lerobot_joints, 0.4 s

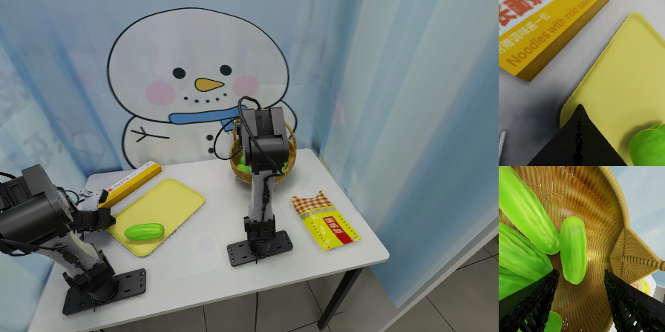R joints -11 88 55 -43 36 26, 274 -372 93, 7 -61 -79, -68 -61 41, 66. L joints 26 75 24 -20 33 31, 238 228 16, 47 -38 -79, -28 -92 27, 0. Camera -380 -68 700, 72 -22 -65, -29 -96 0
{"right_j1.pos": -10.5, "right_j2.pos": 88.3, "right_j3.pos": 55.0, "right_j4.pos": -43.2, "right_j5.pos": 35.8, "right_j6.pos": 25.8, "right_grip.pos": 70, "left_j1.pos": 25.6, "left_j2.pos": 74.8, "left_j3.pos": 23.7, "left_j4.pos": -20.1, "left_j5.pos": 32.8, "left_j6.pos": 31.3, "left_grip.pos": 0}

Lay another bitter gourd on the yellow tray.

{"right_j1.pos": -14.4, "right_j2.pos": 93.7, "right_j3.pos": 50.4, "right_j4.pos": -28.8, "right_j5.pos": 32.9, "right_j6.pos": 19.4, "right_grip.pos": 71, "left_j1.pos": 25.8, "left_j2.pos": 75.2, "left_j3.pos": 23.3, "left_j4.pos": -21.1, "left_j5.pos": 32.5, "left_j6.pos": 31.6, "left_grip.pos": 0}
